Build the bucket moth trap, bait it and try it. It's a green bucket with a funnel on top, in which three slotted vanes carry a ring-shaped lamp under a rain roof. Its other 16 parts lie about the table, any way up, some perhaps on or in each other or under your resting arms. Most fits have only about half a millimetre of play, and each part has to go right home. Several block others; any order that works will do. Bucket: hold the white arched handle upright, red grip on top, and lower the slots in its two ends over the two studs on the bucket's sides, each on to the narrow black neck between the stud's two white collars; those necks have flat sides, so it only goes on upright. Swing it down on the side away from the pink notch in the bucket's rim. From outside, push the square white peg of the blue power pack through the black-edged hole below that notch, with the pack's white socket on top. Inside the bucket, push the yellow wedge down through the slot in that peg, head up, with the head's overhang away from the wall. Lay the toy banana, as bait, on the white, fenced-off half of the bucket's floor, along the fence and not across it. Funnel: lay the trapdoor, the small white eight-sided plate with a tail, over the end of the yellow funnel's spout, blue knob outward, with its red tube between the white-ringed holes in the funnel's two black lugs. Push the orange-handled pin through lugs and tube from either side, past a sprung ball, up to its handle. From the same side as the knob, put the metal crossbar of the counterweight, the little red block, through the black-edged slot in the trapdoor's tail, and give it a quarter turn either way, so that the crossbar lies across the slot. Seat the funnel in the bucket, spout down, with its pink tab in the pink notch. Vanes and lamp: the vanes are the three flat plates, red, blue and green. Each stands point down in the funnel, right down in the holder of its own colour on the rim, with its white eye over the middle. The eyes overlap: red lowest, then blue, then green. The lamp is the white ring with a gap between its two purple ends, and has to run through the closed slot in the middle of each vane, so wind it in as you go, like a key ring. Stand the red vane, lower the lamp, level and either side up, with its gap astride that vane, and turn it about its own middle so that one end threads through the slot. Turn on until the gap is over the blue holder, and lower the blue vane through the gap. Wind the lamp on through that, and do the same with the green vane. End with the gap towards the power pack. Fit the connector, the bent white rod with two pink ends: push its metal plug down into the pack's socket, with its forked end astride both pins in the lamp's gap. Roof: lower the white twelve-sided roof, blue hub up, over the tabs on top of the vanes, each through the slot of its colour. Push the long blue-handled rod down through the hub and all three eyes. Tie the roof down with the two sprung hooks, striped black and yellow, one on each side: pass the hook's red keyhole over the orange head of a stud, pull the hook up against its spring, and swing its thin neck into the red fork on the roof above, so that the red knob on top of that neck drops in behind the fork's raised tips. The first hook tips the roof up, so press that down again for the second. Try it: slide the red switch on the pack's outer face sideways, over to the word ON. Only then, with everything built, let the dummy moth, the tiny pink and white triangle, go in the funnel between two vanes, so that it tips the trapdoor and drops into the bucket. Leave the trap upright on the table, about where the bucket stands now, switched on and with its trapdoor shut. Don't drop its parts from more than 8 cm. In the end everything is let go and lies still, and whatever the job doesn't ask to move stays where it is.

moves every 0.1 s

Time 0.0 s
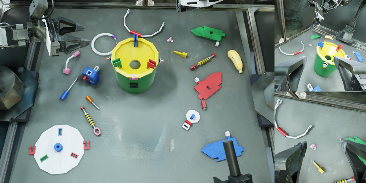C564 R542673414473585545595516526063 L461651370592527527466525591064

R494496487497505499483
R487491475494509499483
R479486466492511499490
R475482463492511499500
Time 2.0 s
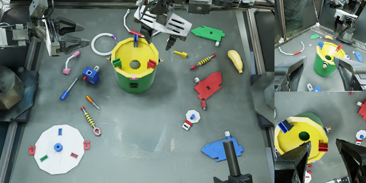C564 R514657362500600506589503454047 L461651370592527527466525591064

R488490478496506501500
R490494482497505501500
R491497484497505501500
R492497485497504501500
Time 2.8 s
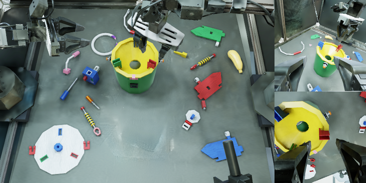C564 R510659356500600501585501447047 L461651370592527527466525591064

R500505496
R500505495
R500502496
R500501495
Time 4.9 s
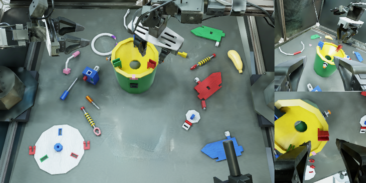C564 R510662354499600500585501447047 L461651370592527527466525591064

R501513501
R501511502
R501510503
R501511502
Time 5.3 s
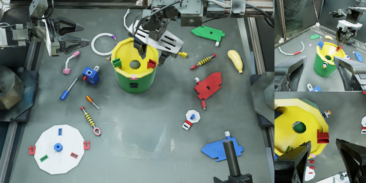C564 R510665354499600500585501447047 L461651370592527527466525591064

R501511502
R501512503
R501512502
R501511502
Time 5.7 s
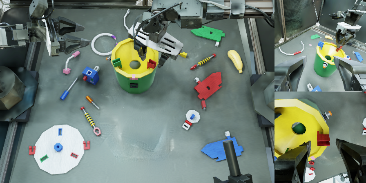C564 R509667354498600500585501447047 L461651370592527527466525591064

R501509502
R501509502
R502508503
R502506503
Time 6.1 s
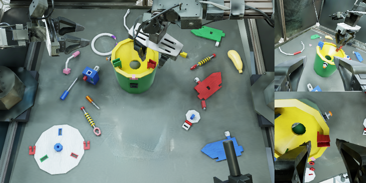C564 R510667354498600500585501447047 L461651370592527527466525591064

R501507502
R501506502
R501506503
R501504502
R500502501
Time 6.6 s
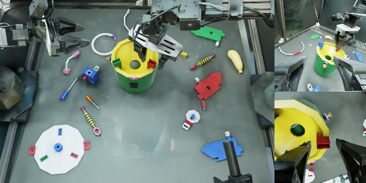C564 R510669354499600500585500447047 L461651370592527527466525591064

hold
hold
hold
hold
R500500500500500500460
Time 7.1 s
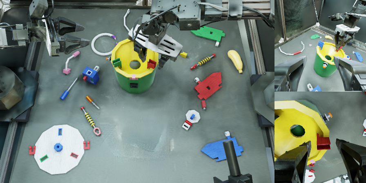C564 R510669354500600500584500447040 L461651370592527527466525591064

R500500501500500500460
R500500500500500500468
R500500500500500500477
R500500501500500500477
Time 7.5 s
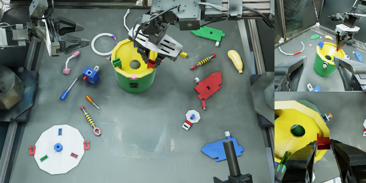C564 R510669354499600500584500446024 L461651370592527527466525591064

R500500500500500500477
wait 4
R500485501
R500470501
R501458502503499504490
R499452503506498510490
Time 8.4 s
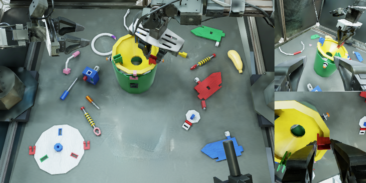C564 R511662355500600501584501446024 L461651370592527527466525591064

R498459502506498511490
R498467501507496514490
R498476501510495517490
R500482500511493519490
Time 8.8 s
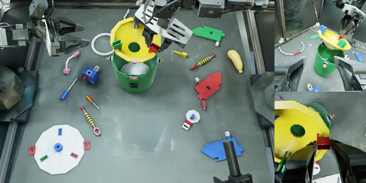C564 R511653358485598511584519449024 L461651370592527527466525591064

R501487499512492520490
R501491500511491520490
R501493500511491519490
R501494501511490519490
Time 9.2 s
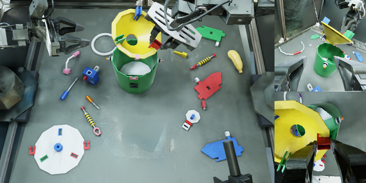C564 R512651360463590522581543460024 L461651370592527527466525591064

R501495500511490519490
R500496499511489519490
R500495500511489519490
R500496500510489519490
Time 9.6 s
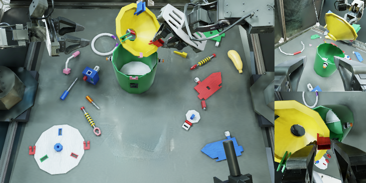C564 R513650361442577527573564475024 L461651370592527527466525591064

R501496500510488519490
R502497502510489518490 L511492501494502496489
R502496505510489519490 L522484501488503491489
R502497504510489518490 L530475503486505488494
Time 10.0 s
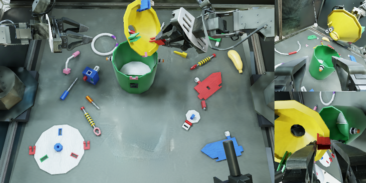C564 R514649362424559527559580492024 L465649370594524523469538587053

R502498504509488518490 L533471502486506487500
R502498503509488518490 L534470503486506486500
R503496503508487518490 L534470503485506486500
R504497503507488519490 L534469503485506485500
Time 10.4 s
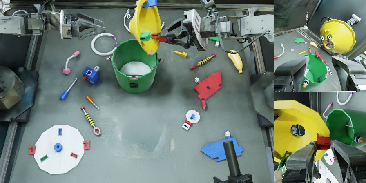C564 R516649365410538521541591507024 L477641370598514512482559579053

R504497503506487519490 L534468504484505485500
R504498502504487517490 L532470504486504486500
R503500501502489513490 L529473503489504488500
R502501499501491510490 L525478501491503491500
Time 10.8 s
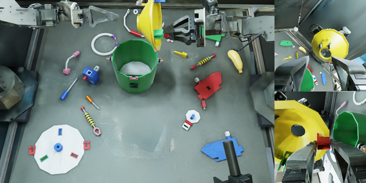C564 R518647367403520511522596516024 L487634372600502507494574567053

R501502498500493508490 L519481499494503493500
R501501498500493507490 L516485497497503495500
R502502499500494506490 L514487497499502496500
R502501500499495506490 L513488497500501496500
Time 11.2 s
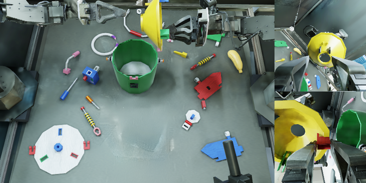C564 R518647367401512504513598517024 L492632372600499506497578563053

R501501498499495505490 L512489496500501497500
R501501499499495504490 L512489497501501497500
R501502499499496504490 L511489497501502497500
R501501500499496505490 L511490497501501497500
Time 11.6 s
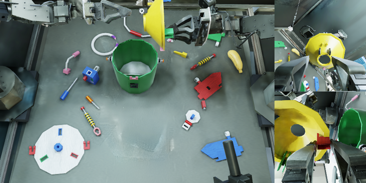C564 R519648368400507499507598516024 L495631373600497506499579562053

R500501499499497504490 L509489497501501497500
R500500499500498502490 L506490496
R499501498 L503491497
L502491497
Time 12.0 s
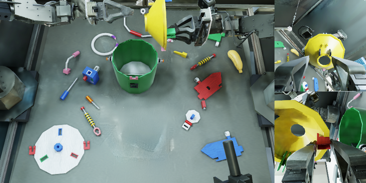C564 R519648367400506497505599516024 L496631373600497505499579561053

L502490496502501498500
L502493496
L500494498
L500496499
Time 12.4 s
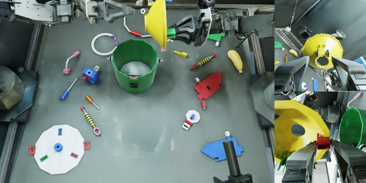C564 R519648367400505497505599516024 L497630372600496504501579562053

L499496500
hold
hold
hold
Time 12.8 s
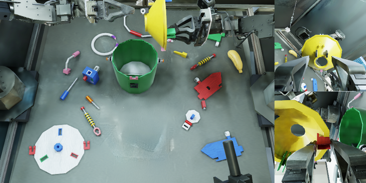C564 R519648368400505497505599516024 L497629372600495504501578562053

hold
L507500499
L512499499500500499500
L512501499
L511504500
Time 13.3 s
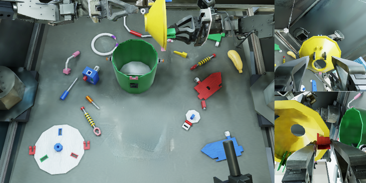C564 R519648368400505497505599516024 L500627371600494504502578563053

L511503502
L511503501
L510504501
L509505500
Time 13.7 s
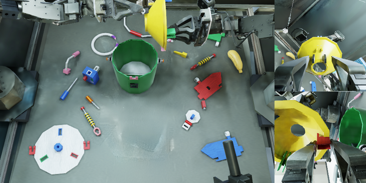C564 R519648368400505497505599516024 L503627371600493504502578563053

L508504501
L508504501
L506504501
L504504501
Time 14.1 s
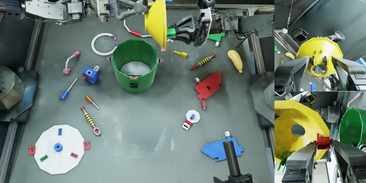C564 R519648368400505497505599516024 L505627371600493504502578563053

L502504500
L502505500
L501504500
L502504500
L501503501
L501503501
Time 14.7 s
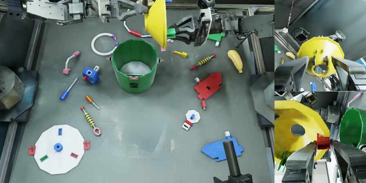C564 R519648368400505497505599516024 L505628371600494504502578562053

hold
hold
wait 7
L500499500500500499460
L500499500500500499460
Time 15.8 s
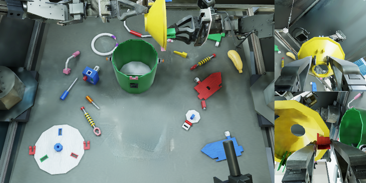C564 R519648368400505497505599516024 L505628372600494504502578562037

L500500499499501500460
L499501500499500500466
L500502500500500500466
L499500499500500500466
L499502499
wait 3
R500500499500500500514
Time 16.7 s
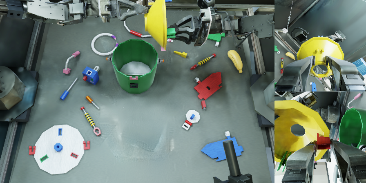C564 R519648368400505497505599516025 L505628372600494504502578562035

R500500499500500500513
R500499500500500500511
hold
hold
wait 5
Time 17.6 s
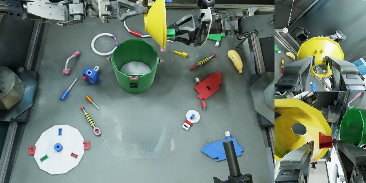C564 R519648367400505496504599516036 L505628372600494504502578562035

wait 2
L503504490495499506490
L505509478491498513490
R515499501 L507512469488497517490
R530497503501500500500 L509514466488498519490
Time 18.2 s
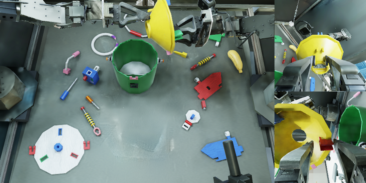C564 R521648367400506495505599516037 L506630365599508507489584554035

R537492504508497498500 L509518465487498520490
R536490503515494495500 L508518470488497520490
R529493499518492491500 L508515474489495519490
R523496496519491489500 L510509475490495518490
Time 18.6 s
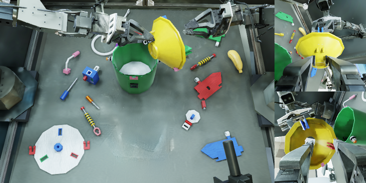C564 R533644368401514491510594532037 L507638353594535508465585540035

R518495497519491489500 L510510475490495518490
R515495499520491490500 L510512476490495518490
R514494500520491490500 L510513476490495518490
R513494500519491490500 L510513476490494519490
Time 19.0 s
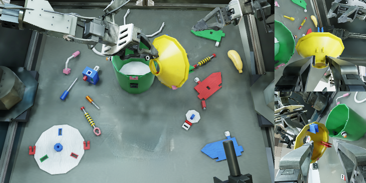C564 R539642366405529485516582555037 L509644344582557507444578528035

R513493500519492490500 L508515476491494520490
R513493501519492490500 L508515475492495519490
R513492501519492490500 L506516476493495519490
R513493502519492490500 L506517476494494519490
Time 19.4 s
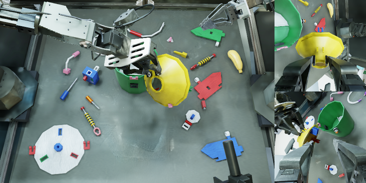C564 R544639366412544484519564575037 L510652335564576505424563517035

R513493502518492490500 L505518476494494520490
R512492502518492490500 L506518477495494520490
R512492501518492490500 L506519478495494520490
R511493501518491490500 L506521478496494520490
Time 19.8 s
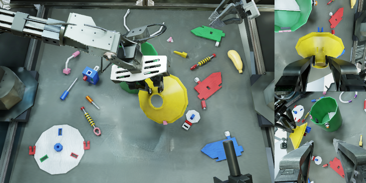C564 R549636366420558488518543589037 L511660326542591503409541509035

R511492500519491491500 L507521478496494520490
R511492500519491491500 L507521477496493520490
R511492499518491490500 L507522478497493520490
R510492500518491491500 L506524478497494519490
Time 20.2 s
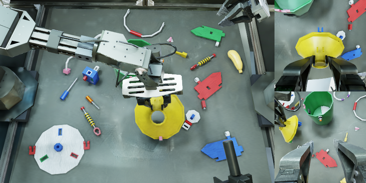C564 R554633366428569495511519597037 L512670318516599501401516501035

R505495500512494494500 L505515485498496512490
R504496501510495494500 L504512490499497508490
R504495501510495495500 L504511492499497506490
R504495501510495495500 L504513493499497506490
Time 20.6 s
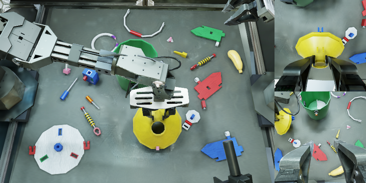C564 R557631366434575500506505600037 L513678313503600499400503499035

R502496500508496496500 L503508494500497505490
R500499501504498498500 L503506497500498502490
R498500500 L503504498
R497500501 L504502501
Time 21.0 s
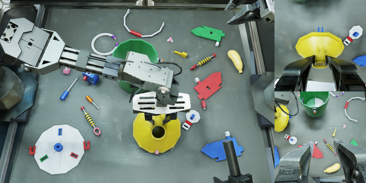C564 R558630366436577503504500600037 L513681312500600499400500498035

R497501501 L502505501
R497501501 L500503502
R496501501 L498506502
R497501501 L498508502
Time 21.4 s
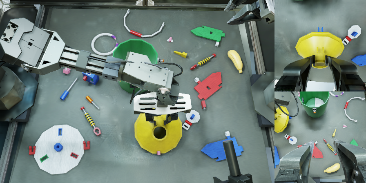C564 R558630366436577503504500600037 L514682312502600498400501498035

R497500501 L498510502
L498509502
L498508502501498502490
L498508502501498502490
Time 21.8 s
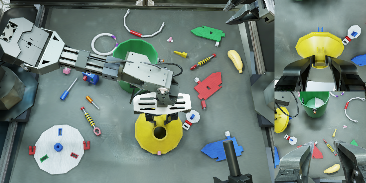C564 R557630366436577502503500600037 L514682312502600498400502498035

L498508502501498502490
L497508502501498502490
L497508502501499502490
L498508503501498502490
L497508503502498503490
L498508501501498502490
L498508501501498502490
L497508502501498502490
L497509502501499502490
L498508503
L498508502
L497510502497499502490
L497512503493498502490
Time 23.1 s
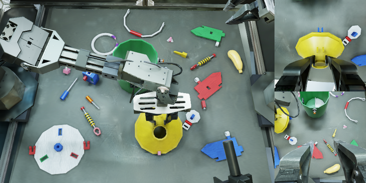C564 R557630366436577502503500600037 L514682312502600496400502497035

L497515502490498502490
L496516500489499501490
L496515497488499501490
L494514495488499501490
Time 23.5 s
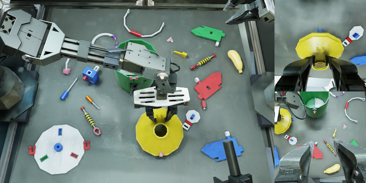C564 R557630366436577502503500600037 L515685314503598482400502495035

L494513494488499502490
L495510496488499501490
L496506500490499501490
L497505504492498501490
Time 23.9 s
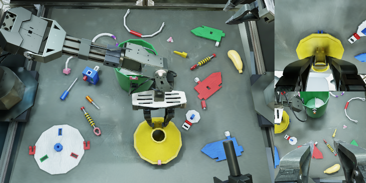C564 R557630366436577502503500600037 L513689311502595470400501496035

L498502505494498500490
L498503505496498501490
L498503505497498501490
L498504507497497502490
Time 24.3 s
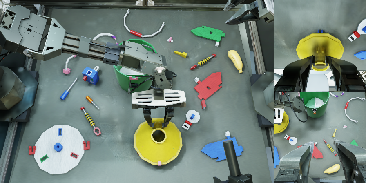C564 R557630366436577502503500600037 L513688310503593465400502497035

L498505507498497502490
L497506508499497502490
L498505509499498502490
L497507509499497503490
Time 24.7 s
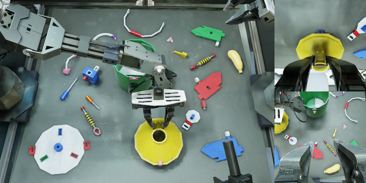C564 R557630366436577502503500600037 L513688310504593464400503496035

L497507509499497503490
L497507508499498503490
L497505508499498503490
L497507508499497503490
L497507509499497503490
L497507509499497503490
L498506508499497503490
L498506508499497503490
L498506508499497503490
L497507508499497503490
L497506508499497503490
L498506506500498503490
L497506503500498503490
L498505502
L498505499500499502490
L498504496
L498503495501499501490
L498503495501499501515
L498502498500499502515
L498502500500499502513
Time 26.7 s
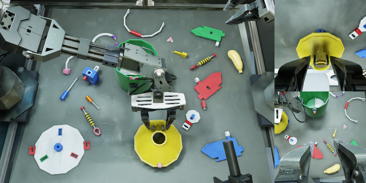C564 R557630366436577502503500600037 L513689308504593464400503497047

hold
L499501502
hold
hold
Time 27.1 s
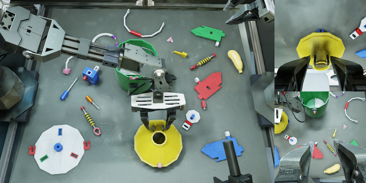C564 R557630366436577502503500600037 L513689308503593464400502497048

L500500502
L501500502
L502499502
L501500502
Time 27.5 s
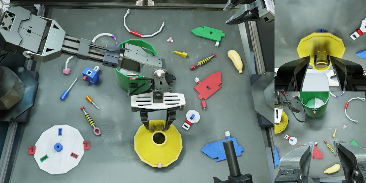C564 R557630366436577502503500600037 L513689308503593464400501497048

hold
L501500502
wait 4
L500488507
L501476513500500499500
L506470524502500496500
L512466530505500492500
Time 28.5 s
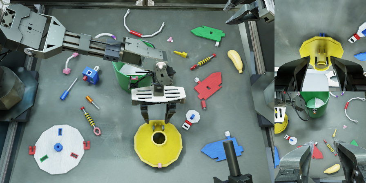C564 R557630366436577502503500600037 L513686314502594465400500495048

L516466534508500489487
L518469536510500488487
L518472536511500488493
L514475526509500490500
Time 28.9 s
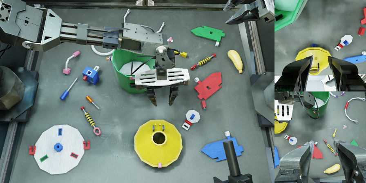C564 R557630366436577502503500600037 L518681326510596475401509494036

L514475526509500490500
L515474530510500489500
L518472536512500487500
L514474528510501489500
